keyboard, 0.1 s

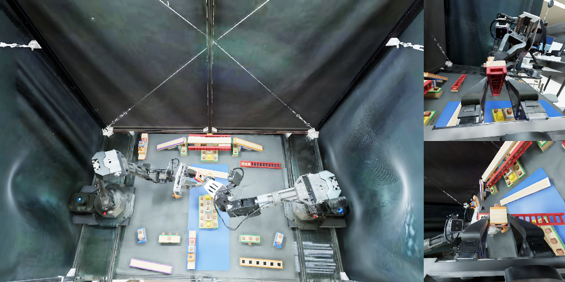R -9 1028 328, -37 57 73, 63 73 -26, 31. L -38 1052 332, 97 -20 -12, -16 -21 -96, 31. Camera 1233, 1 89 45, 100 -1 0

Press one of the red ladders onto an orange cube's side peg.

R> a2 f3 s2 x31 L> d2 r3 x31
